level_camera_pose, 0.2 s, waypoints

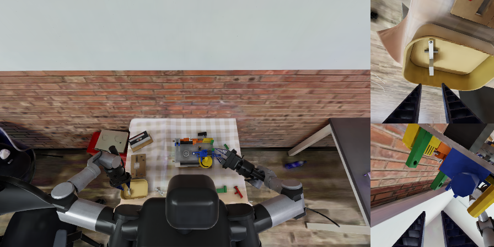R 173 1046 345, -84 -7 54, -49 53 -69, 26. L -362 1211 161, 13 93 -36, 92 2 40, 32. Camera 1296, 0 89 45, 100 0 0
R543762336416493554451553431026 L410803290513593464592502540032

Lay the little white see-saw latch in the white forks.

R543761336416493554451553431027 L410806289514592464592502540032
